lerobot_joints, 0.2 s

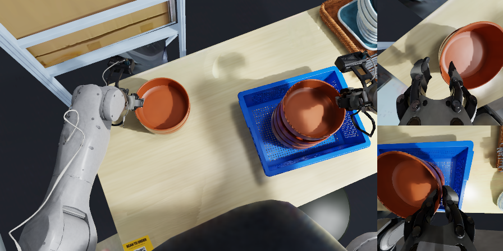R joints -149 -17 142 -106 -5 6 53, 332 -506 176, 38 7 -92, -7 -99 -10, 10. L joints 24 -87 -28 -37 31 -5 -55, 576 31 93, 25 -30 -92, -53 -84 13, 42. Camera 202 1 1062, 24 -10 -97, -37 -93 0
{"right_j1.pos": -148.8, "right_j2.pos": -17.3, "right_j3.pos": 141.8, "right_j4.pos": -105.9, "right_j5.pos": -4.7, "right_j6.pos": 5.9, "right_j7.pos": 52.8, "right_grip.pos": 9, "left_j1.pos": 23.5, "left_j2.pos": -87.5, "left_j3.pos": -27.9, "left_j4.pos": -36.8, "left_j5.pos": 31.4, "left_j6.pos": -4.5, "left_j7.pos": -55.2, "left_grip.pos": 35}

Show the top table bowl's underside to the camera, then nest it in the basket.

{"right_j1.pos": -149.0, "right_j2.pos": -16.9, "right_j3.pos": 140.8, "right_j4.pos": -105.5, "right_j5.pos": -4.5, "right_j6.pos": 5.8, "right_j7.pos": 51.9, "right_grip.pos": 0, "left_j1.pos": 23.5, "left_j2.pos": -88.5, "left_j3.pos": -27.6, "left_j4.pos": -34.9, "left_j5.pos": 31.7, "left_j6.pos": -5.2, "left_j7.pos": -54.2, "left_grip.pos": 35}
